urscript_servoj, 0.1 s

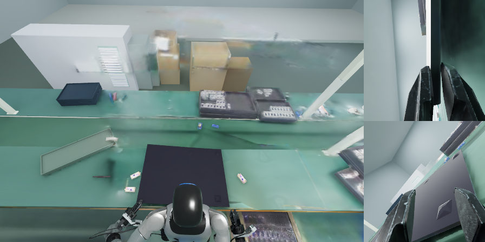R joints 65 -9 -26 -14 82 8 77, 53 -257 80, 97 15 20, 25 -60 -76, 38. L joints 62 52 33 1 83 -48 74, 91 261 53, 81 -58 -5, 2 11 -99, 8. Camera -100 32 1033, 64 1 -77, 3 -100 1
servoj([1.1267, -0.1532, -0.4544, -0.2395, 1.4262, 0.1343, 1.3456]) # right
rq_move(137) # right
servoj([1.0785, 0.9094, 0.5756, 0.0180, 1.4486, -0.8444, 1.3002]) # left
rq_move(229) # left

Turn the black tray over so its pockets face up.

servoj([1.1891, -0.0359, -0.3636, -0.2119, 1.4369, 0.1561, 1.3862]) # right
rq_move(139) # right
servoj([1.0722, 0.9135, 0.5703, 0.0192, 1.4454, -0.8488, 1.3103]) # left
rq_move(255) # left
